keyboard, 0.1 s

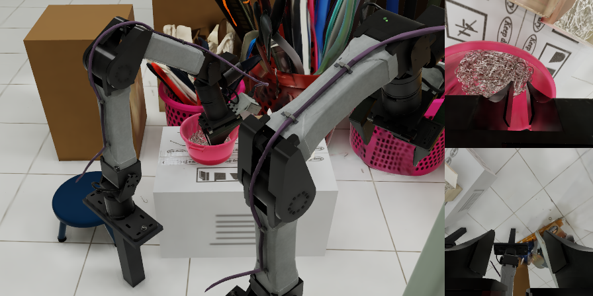R 296 499 634, 34 87 35, 73 -1 -68, 87. L -19 757 965, 29 96 2, 36 -9 -93, 21. Camera 806, 0 62 78, 100 0 0

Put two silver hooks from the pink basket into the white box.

L> x1
